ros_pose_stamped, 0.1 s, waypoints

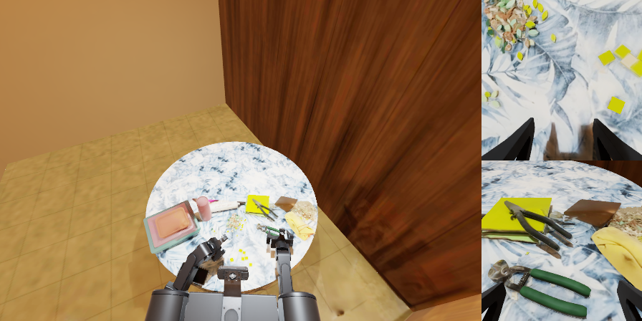R 443 -225 94, 93 0 -37, 0 -100 -1, 99. L 351 99 85, 45 -38 -81, -77 -63 -13, 53. Camera -86 -35 1229, 70 3 -72, 3 -100 -1
right_pose: {position: {x: 0.4435, y: -0.2249, z: 0.0941}, orientation: {x: -0.826, y: 0.004, z: -0.563, w: 0.005}}
right_gripper: {position: 0.0993}
left_pose: {position: {x: 0.3509, y: 0.0994, z: 0.0851}, orientation: {x: 0.851, y: -0.424, z: 0.300, w: 0.075}}
left_gripper: {position: 0.0530}

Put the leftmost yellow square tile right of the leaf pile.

left_pose: {position: {x: 0.3269, y: 0.0627, z: 0.0648}, orientation: {x: 0.813, y: -0.539, z: 0.202, w: 0.090}}
left_gripper: {position: 0.0457}
